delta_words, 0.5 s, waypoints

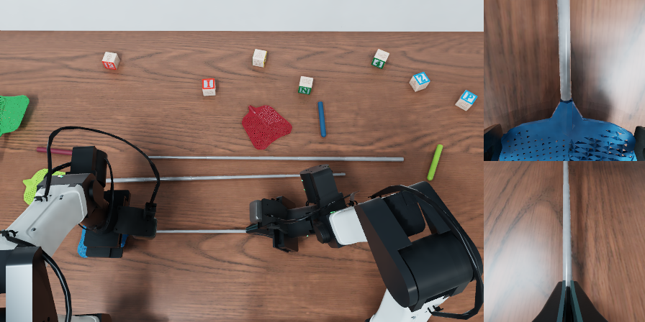R 7 867 226, -86 51 -1, -1 0 100, 6. L -269 859 223, 6 100 1, -3 1 -100, 87. Camera 893, -2 91 41, 100 2 0

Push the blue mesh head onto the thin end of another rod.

R right 0 tipaway 0 close 6 L right 25 tipaway 0 close 10
